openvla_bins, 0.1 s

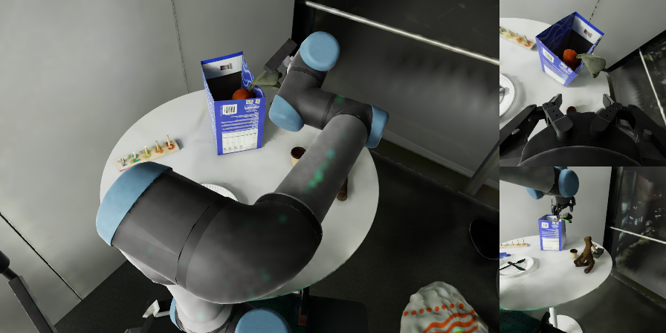R 102 -205 961, -13 8 99, 65 -75 14, 85. Camera 870, 0 -67 -75

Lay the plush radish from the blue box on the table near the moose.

126 124 132 138 126 108 255
